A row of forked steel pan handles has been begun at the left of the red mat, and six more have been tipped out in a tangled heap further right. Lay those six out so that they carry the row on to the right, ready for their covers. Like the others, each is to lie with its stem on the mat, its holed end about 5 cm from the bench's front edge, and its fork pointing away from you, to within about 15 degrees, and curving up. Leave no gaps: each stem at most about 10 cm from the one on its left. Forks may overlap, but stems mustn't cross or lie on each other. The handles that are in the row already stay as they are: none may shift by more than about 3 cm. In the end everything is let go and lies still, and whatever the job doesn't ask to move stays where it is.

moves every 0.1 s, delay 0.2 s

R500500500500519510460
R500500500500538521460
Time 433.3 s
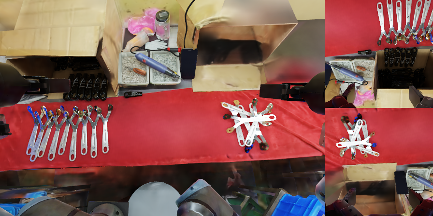C568 R567594300499588548400498501088 L433592303503587549400502504087

R500500500500552528460
R500500500499552528470
R500500500499533518485
R500500500500514508495
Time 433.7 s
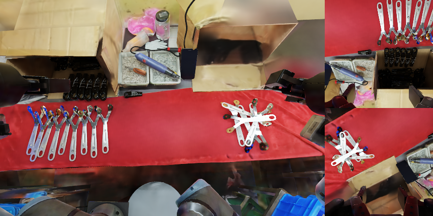C568 R567594300499588548420471552047 L433592303503587549400502504087

hold
hold
hold
hold
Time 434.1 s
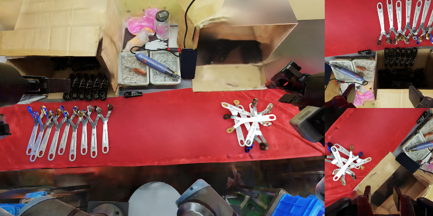C568 R567594300499588548429466561041 L433592303503587549400502504087

R507506503498502501500
R523523511494508504500
R545548521488516507500
R561574528482523509500
R568594529478528509500
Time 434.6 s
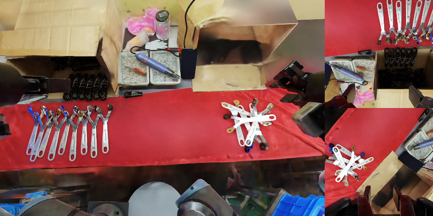C568 R574602303499591542436467569041 L433592303503587549400502504087

R565608525477530508500
R557613517477530506500
R544607508479526504500
R531588502483521501500
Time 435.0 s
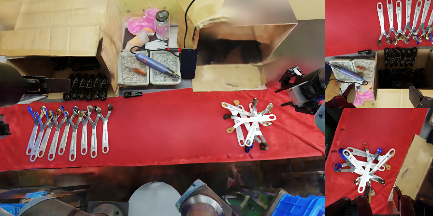C568 R598638313500599515469485594041 L433592303503587549400502504087

R518557499489513500500
R507526500495506500500
R501507500
hold
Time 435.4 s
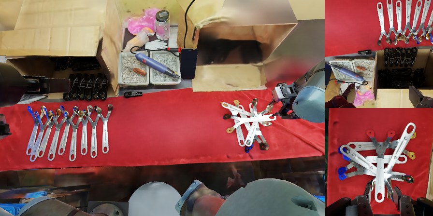C568 R607663313501600499488501599041 L433592303503587549400502504087

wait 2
R496508501
R487528502
R474551500501500499500
R465564497
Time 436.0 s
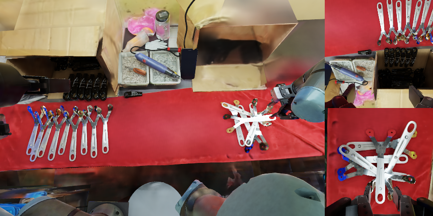C568 R605666314501600499489501599041 L433592303503587549400502504087

R463560493
R473542493
R486520495
R497505498
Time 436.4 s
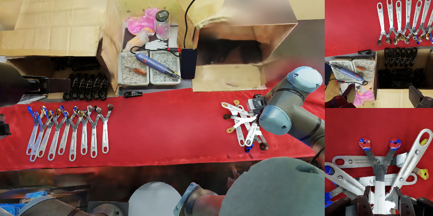C568 R593686312502600500489500599041 L433592303503587549400502504087

hold
hold
hold
R500500499500501500460
R500500500500501500460
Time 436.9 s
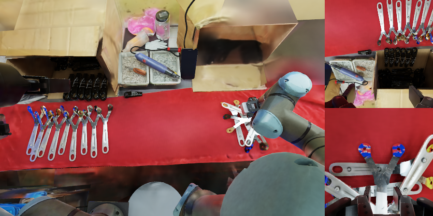C568 R593688312502600500489500599041 L433592303503587549400502504087

R500500500500501500460
R500500500500500500475
R500500500500500500481
R500500500500500500481
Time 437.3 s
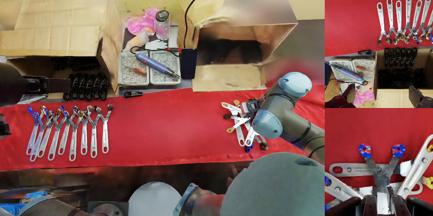C568 R592688311501600500489500599019 L433592303503587549400502504087

R500492500500500500481
R500485500
R500471501
R500464501
R501459501
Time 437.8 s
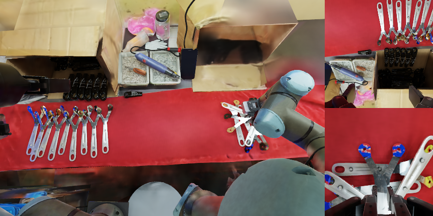C568 R592683311501600500489501599019 L433592303503587549400502504087

R500460500
R500461500
R500461501
R500475501501520500490
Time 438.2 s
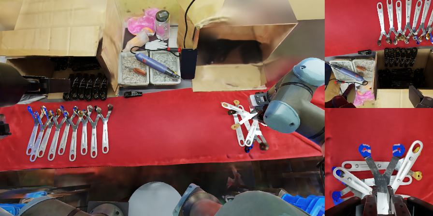C568 R592669311501600500489500599019 L433592303503587549400502504087

R500489501501540500490
R500500500501555500490
R500500500501554500490
R500500500501554500490
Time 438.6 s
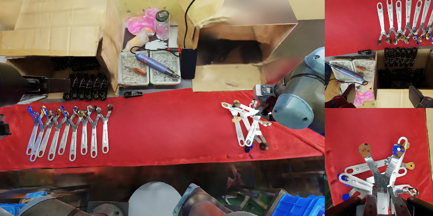C568 R592663311501600500528500596019 L433592303503587549400502504087

R500500500501554500490
R500500500501555500490
R500500500501555500490
R500500500501555500490
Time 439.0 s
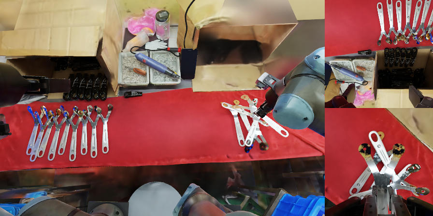C568 R592663311502600500583499556019 L433592303503587549400502504087

R500500500501554500490
R500500500501554500490
R500500500501554500490
R500500500501535500490
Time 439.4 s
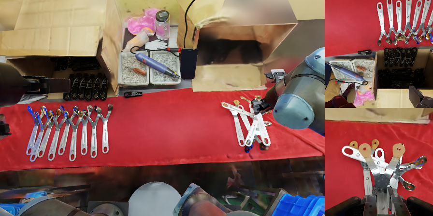C568 R592663311502600500599498489019 L433592303503587549400502504087

R500500500501515500490
hold
hold
hold
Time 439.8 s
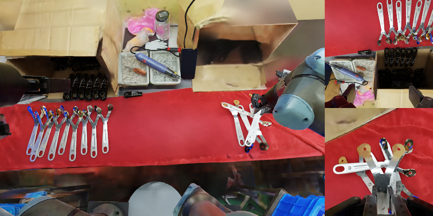C568 R593663311502600500592498460019 L433592303503587549400502504087

hold
R492501501499501502490
R470504503498503508490
R438505505495507516490
R409504503491511523490
R388499497485515527490
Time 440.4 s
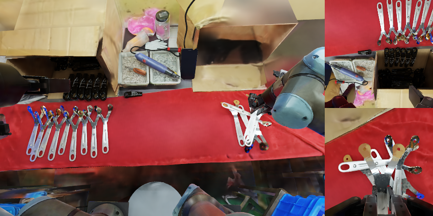C568 R583664312493600498590506456019 L433592303503587549400502504087

R376491488479517528490
R372482480473519527490
R378474474469519523490
R391469471468518519490
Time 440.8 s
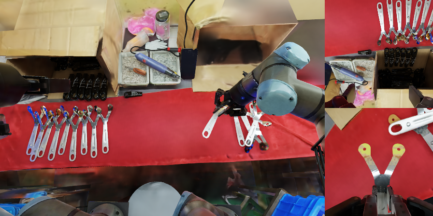C568 R534660307453585477571520432019 L433592303503587549400502504087

R409468472470515514490
R432472477475512510490
R458482486483507505490
R482492494492503502490
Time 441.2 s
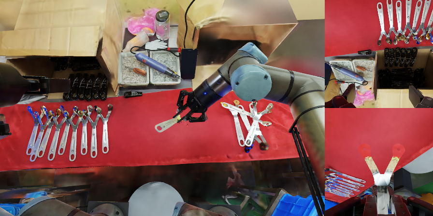C568 R505650298435566461555505417019 L433592303503587549400502504087

R495498499
hold
hold
hold
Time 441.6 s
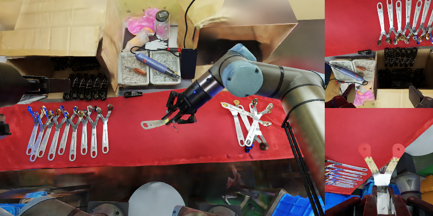C568 R500648297433562459553500415019 L433592303503587549400502504087

L507504500500504500500
L527515498501514499500
L554529493502528498500
L576541485504540497500
L586546475506547497500
L585547465508549496500
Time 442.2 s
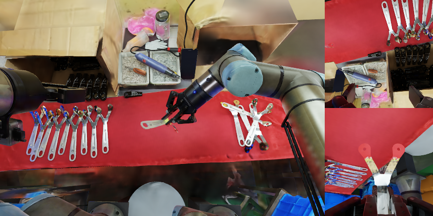C568 R500648297433562459553500415019 L449601301519586548406503533087

L575542460508546496500
L558534462508538496500
L537521473506525497500
L516510486503511498500
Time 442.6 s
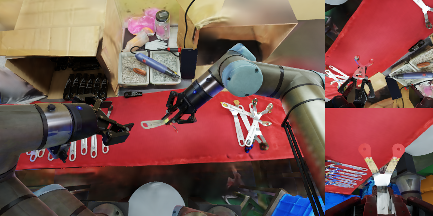C568 R500648297433562459553500415019 L478618287550579535442501582087

L504502496
hold
hold
hold
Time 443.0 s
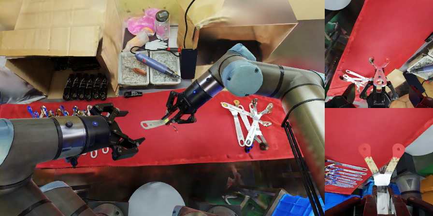C568 R500648297433562459553500415019 L481619285553578533447500585087

L506508504
L516523510
L520530512
L513521508
L504507502
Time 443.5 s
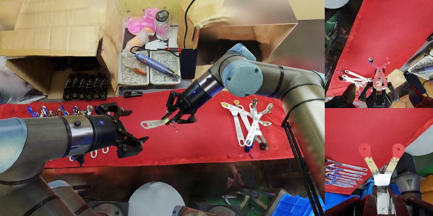C568 R500648297433562459553500415019 L485625287553578533447500585087

L500501500
hold
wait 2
L499500500500500500460
L500500500500501500460
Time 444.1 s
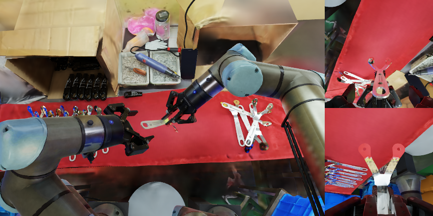C568 R500648297433562459553500415019 L486627288553578533447500585087

L500500500500501500460
L500500500500500500460
L500499501500500500460
L500499500500500500460
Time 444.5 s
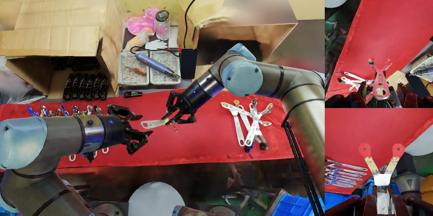C568 R500648297433562459553500415019 L486627288553578533448500585047

L500500500500500500464
L500500500500500500473
L500500500500500500473
L500500500500500500473
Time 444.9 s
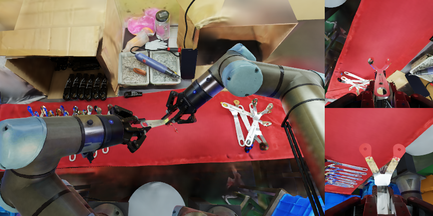C568 R500648297433562459553500415019 L486627288553578533447500585027

hold
hold
hold
hold
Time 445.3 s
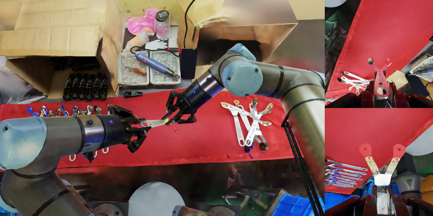C568 R500648297433562459553500415019 L486627288553578533447500585027

R500501500500500500536
R500501500500500500536
R500500500500500500536
R500500500500500500527
R499501499500500500515 L500500500502504502490
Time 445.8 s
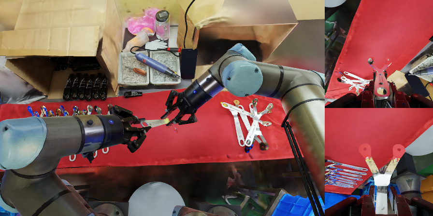C568 R500648297433562459553500415040 L486627288553578533447500585027

R499502499 L500500500505507503490
R498502498 L500500500506509504490
R498501499 L500500500506509503490
R498501499 L500500500506509504490
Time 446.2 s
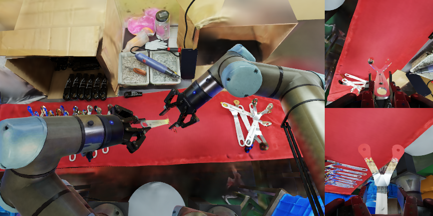C568 R500648296433562459553500415055 L486627288553578533453495588027

R498501499 L500499501506509504490
R497502499 L501499501506509504490
R497501499 L501499501506509503490
R497501499 L501500500506509503490
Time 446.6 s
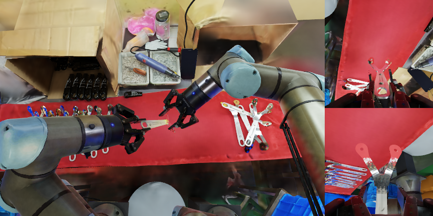C568 R499649296433562459553500415055 L486627288553579533464486592027

R498501499 L500499500506509503490
R498501499 L500500500506508504490
L500500500516522510490
L500499501525537516490
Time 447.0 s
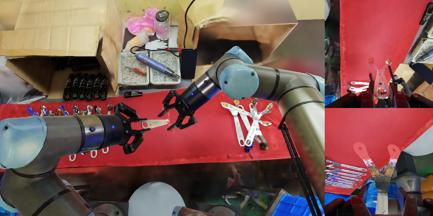C568 R499650296433562459553500415055 L486627288553578533478475594027

L500500500532549520490
L500500500532548520490
L501500500533548519490
L500500500533548520490
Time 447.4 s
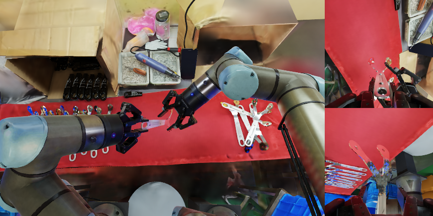C568 R498650296433562459553500415055 L486627288553579532531447579027

L500499500533548520490
L500500500532548520490
L500499501532548520490
L500500501532548520490
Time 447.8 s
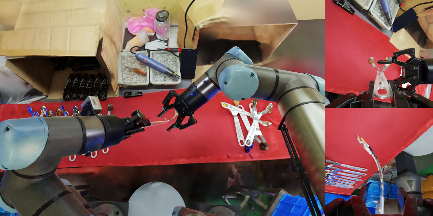C568 R498650296433562459553500415055 L486627288553578533581442510027

L500499500533548520490
L501499500533548520490
L501500500533548520490
L500500500532548520490
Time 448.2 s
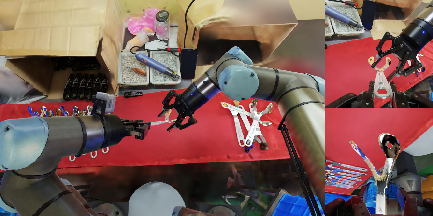C568 R498650296433562459553500415055 L486627288553578533579469448027

L500500500520531512490
L500499500508513505490
hold
hold
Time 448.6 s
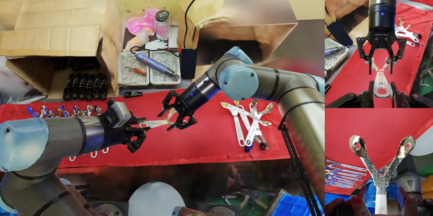C568 R498650296433562459553500415055 L486627288553578532552500415027

hold
hold
R500500500500500500460
R500500500500500500460
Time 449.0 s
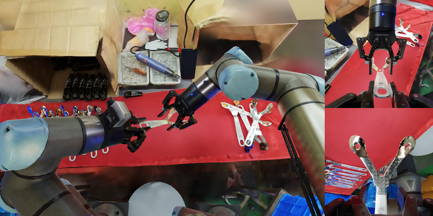C568 R498650296433562459553500415055 L486627288553578532553500415027

R500500500500500500460
R500500500500500500461
R500500500500500500476
R500500499499500500481
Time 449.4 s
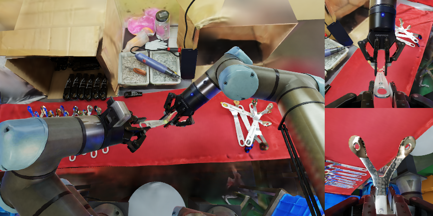C568 R498650296433562459553501415019 L486627288553578532552500415027

R500500499499500500481
R500500499500500500481
hold
hold
hold
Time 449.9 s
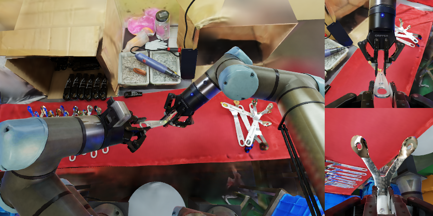C568 R498650296433562459553500415019 L486627288553578532552500415027

hold
L500501500500500500540
L500501500501500500540
L500501500500500500540
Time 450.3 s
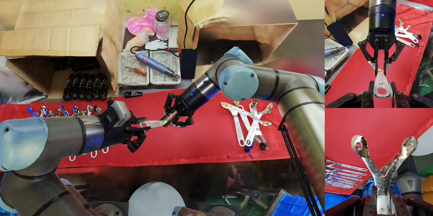C568 R498650296433562459553501415019 L486627288553578532552500415027

L500501500500500500534
L488482493500500500521
L476464485500500500509
L467454484
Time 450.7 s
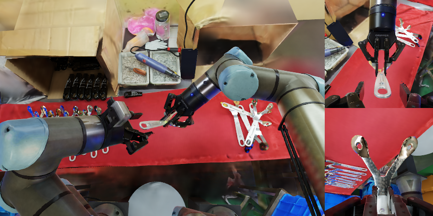C568 R498650295433562459553500415019 L485626288553579532552500415070

L468459487
L468462491
L469461490
L468462491
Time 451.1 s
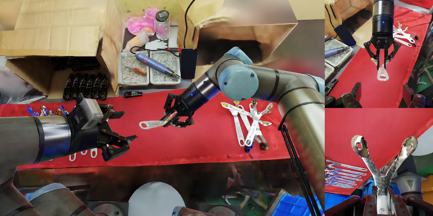C568 R498650295433562459553500415019 L473610282553579532553500415070

L469461490
L468462490
L469462490
L480476494
